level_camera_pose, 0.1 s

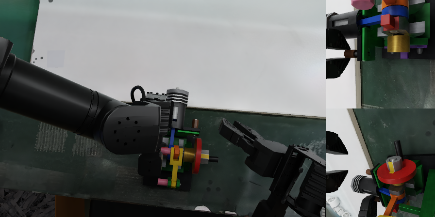R 158 751 99, -36 76 54, -87 -48 10, 31. L -22 820 155, 4 94 35, -99 0 12, 15. Camera 893, 0 98 19, 100 0 0
R539688275464576554413452510031 L494705289504594535401500512015

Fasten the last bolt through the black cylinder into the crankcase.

R539688275464576554413452510032 L494705287504594535401500512000
